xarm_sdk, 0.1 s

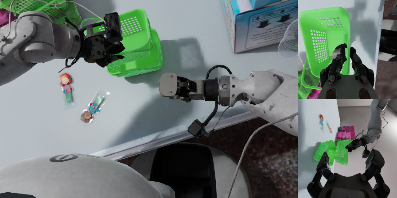R 303 -37 248, 1 100 1, 0 -1 100, 119. L 423 105 239, 14 -45 -88, -97 -23 -4, 9. Camera 149 -203 878, 20 30 -93, 4 -95 -30
right.set_servo_cartesian([303.2, -37.4, 247.8, 89.6, 0.0, 179.5])
right.set_gripper_position(838)
left.set_servo_cartesian([423.4, 105.3, 238.7, -177.2, -28.4, -78.2])
left.set_gripper_position(60)

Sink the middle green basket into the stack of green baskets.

right.set_servo_cartesian([303.3, -37.3, 248.2, 89.5, 0.1, 179.5])
right.set_gripper_position(850)
left.set_servo_cartesian([421.0, 107.8, 230.8, -174.6, -29.4, -81.0])
left.set_gripper_position(0)
